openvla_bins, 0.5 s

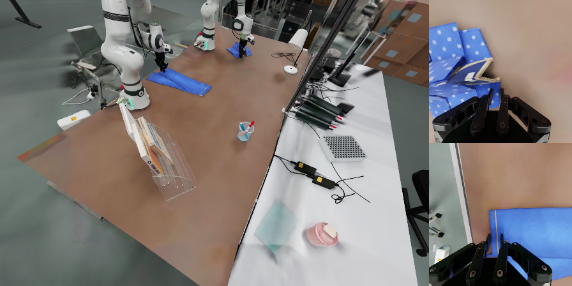R -458 -644 1468, -8 58 81, 83 49 -26, 28. L 272 -910 1736, -9 58 81, 24 80 -55, 20. Camera 869, 9 -58 -81

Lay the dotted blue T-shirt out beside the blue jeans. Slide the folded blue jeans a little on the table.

128 128 128 128 128 128 0 128 127 127 128 128 128 1
